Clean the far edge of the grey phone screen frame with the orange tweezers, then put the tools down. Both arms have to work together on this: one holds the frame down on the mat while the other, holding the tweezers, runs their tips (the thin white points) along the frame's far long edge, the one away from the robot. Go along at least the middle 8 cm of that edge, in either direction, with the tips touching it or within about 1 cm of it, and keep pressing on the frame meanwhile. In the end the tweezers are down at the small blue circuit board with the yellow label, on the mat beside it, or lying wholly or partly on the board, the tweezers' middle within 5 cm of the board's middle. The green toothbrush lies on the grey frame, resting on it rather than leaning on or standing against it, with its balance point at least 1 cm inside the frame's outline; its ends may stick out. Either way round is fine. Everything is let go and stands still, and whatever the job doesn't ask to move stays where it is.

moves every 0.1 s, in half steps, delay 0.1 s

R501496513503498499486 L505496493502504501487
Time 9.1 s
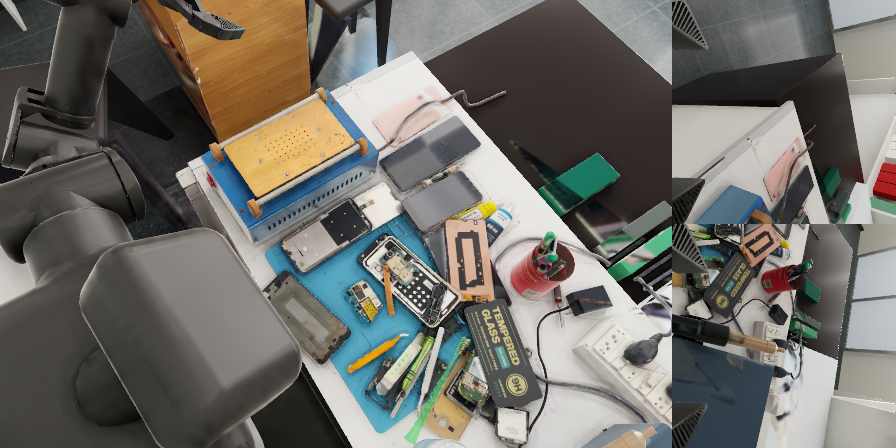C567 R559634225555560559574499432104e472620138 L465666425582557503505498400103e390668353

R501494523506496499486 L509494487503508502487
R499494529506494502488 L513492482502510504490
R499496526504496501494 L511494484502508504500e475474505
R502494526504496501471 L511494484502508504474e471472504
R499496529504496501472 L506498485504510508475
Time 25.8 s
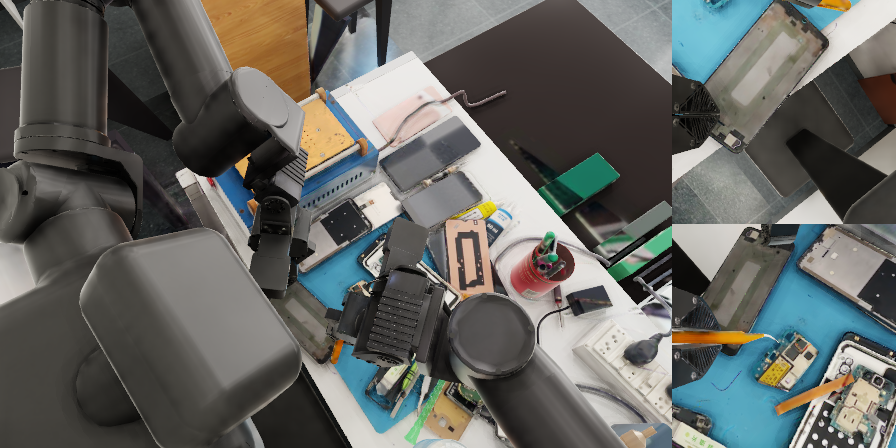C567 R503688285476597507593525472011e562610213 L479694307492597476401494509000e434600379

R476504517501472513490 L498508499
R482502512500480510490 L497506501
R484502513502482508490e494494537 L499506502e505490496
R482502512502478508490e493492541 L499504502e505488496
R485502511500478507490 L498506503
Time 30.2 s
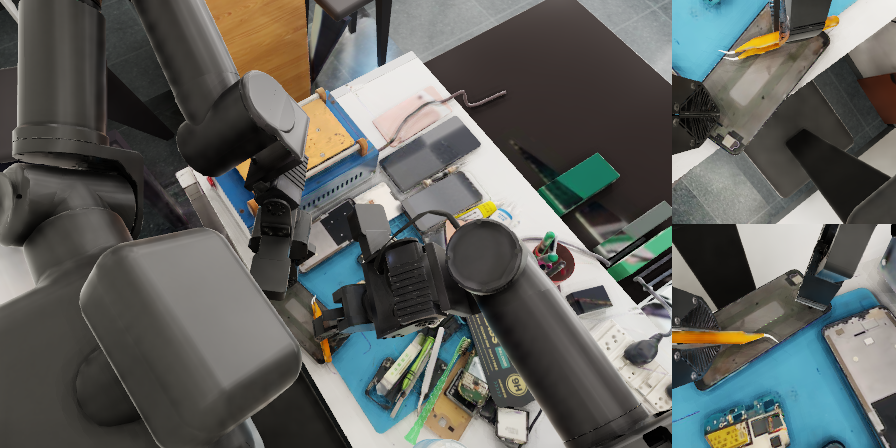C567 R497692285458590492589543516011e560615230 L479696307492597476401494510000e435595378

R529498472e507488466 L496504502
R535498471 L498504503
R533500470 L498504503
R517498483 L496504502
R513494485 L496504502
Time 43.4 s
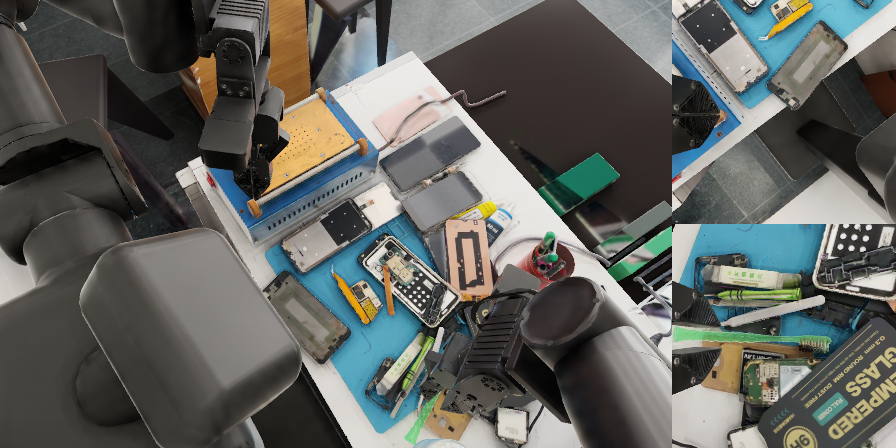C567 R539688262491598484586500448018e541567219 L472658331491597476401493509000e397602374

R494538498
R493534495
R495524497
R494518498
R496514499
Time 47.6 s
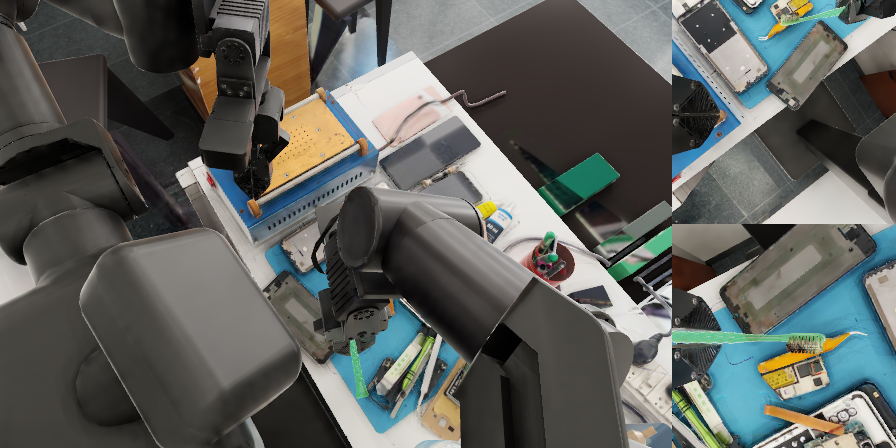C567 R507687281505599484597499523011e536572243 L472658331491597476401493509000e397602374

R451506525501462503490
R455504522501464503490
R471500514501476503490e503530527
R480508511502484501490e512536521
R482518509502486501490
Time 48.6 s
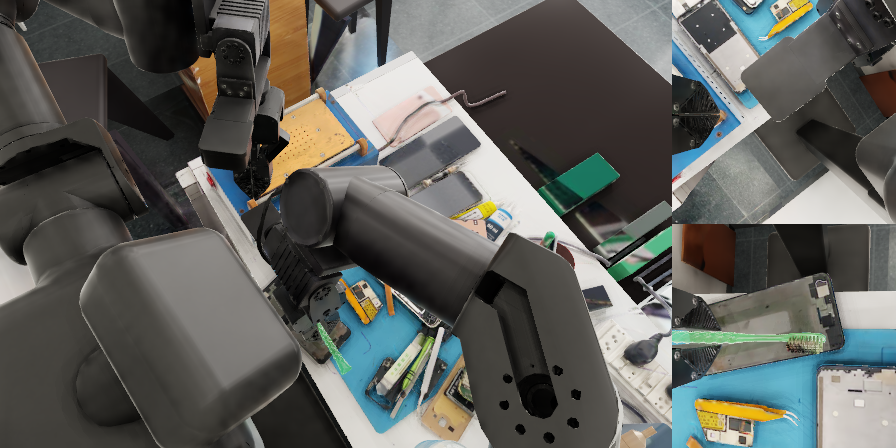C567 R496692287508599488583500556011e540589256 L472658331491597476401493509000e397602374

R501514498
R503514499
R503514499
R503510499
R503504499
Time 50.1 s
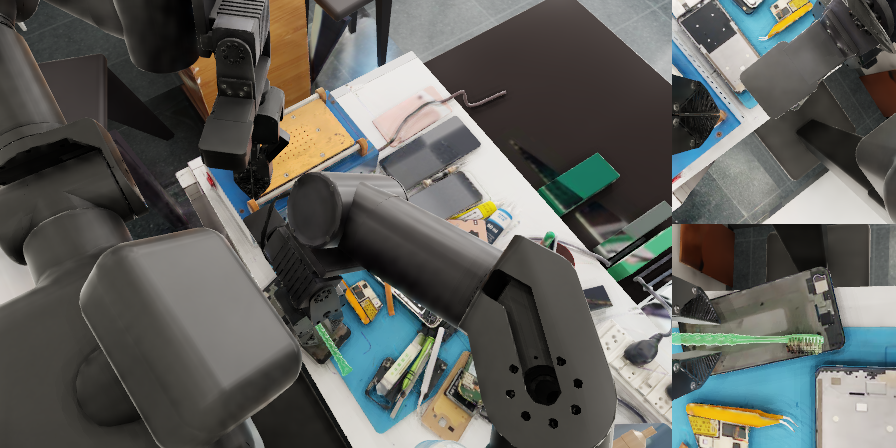C567 R496695287508599487583500555025e541593257 L472658331491597476401493509000e397602374

R501484498
R500468500
R513448492
R523438484
R530440477
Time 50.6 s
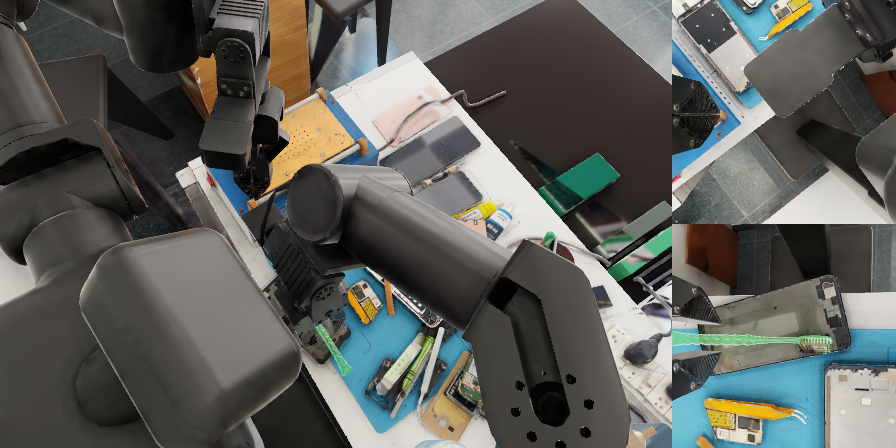C567 R497688285508599487583501555025e541589254 L472658331491597476401493509000e397602374

R534446472
R526460477
R517472485
R507486493
R501494498
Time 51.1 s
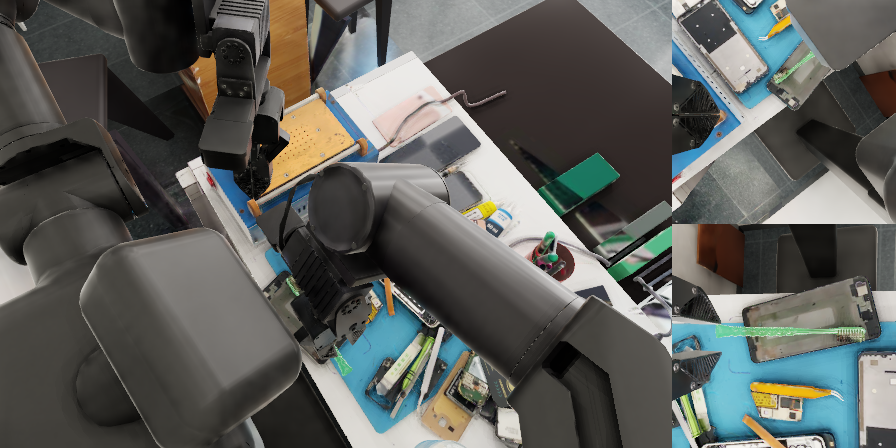C567 R503678280508599487583500555025e544583245 L472658331491597476401493509000e397602374

hold
hold
hold
hold
hold
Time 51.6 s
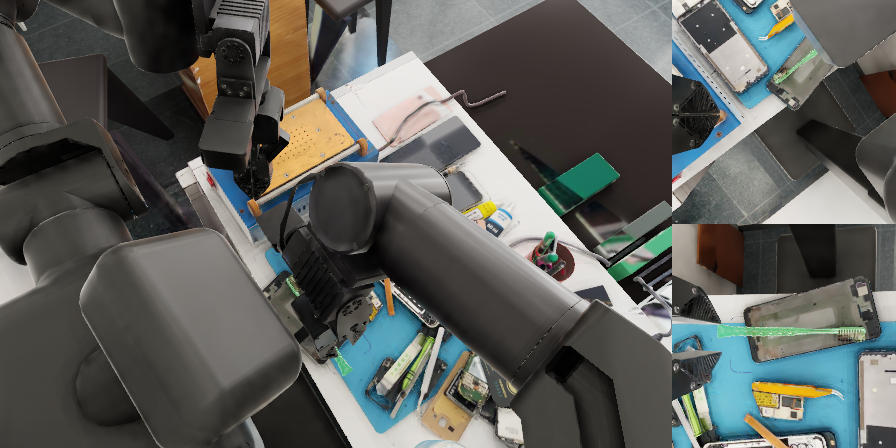C567 R503677280508599487583500555025e544583244 L472658331491597476401493509000e397602374

hold
hold
hold
hold
hold
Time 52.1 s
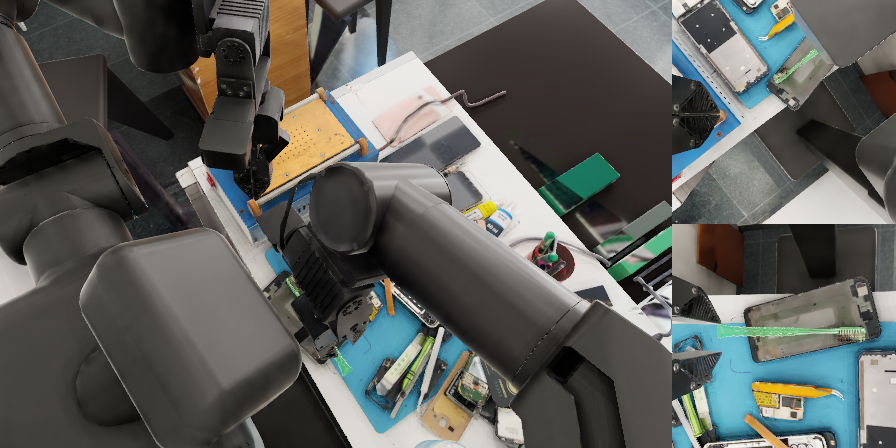C567 R503677280508599487583500555025e544583244 L472658331491597476401493509000e397602374

hold
hold
hold
hold
hold
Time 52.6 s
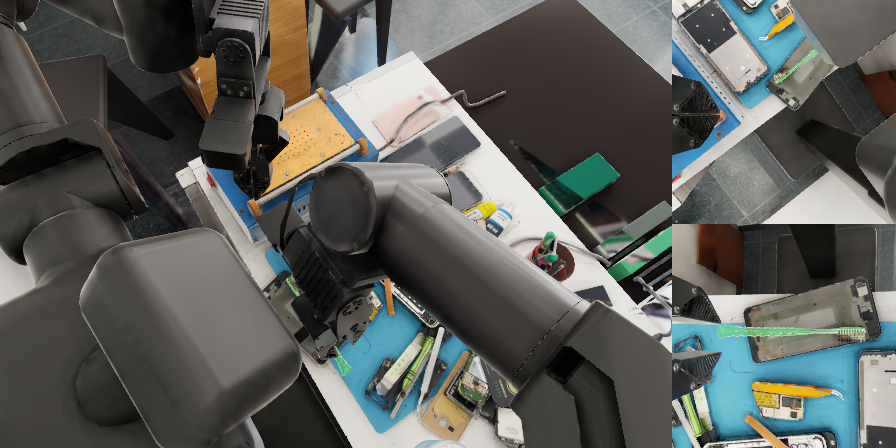C567 R503677280508599487583500555025e544583244 L472658331491597476401493509000e397602374

done
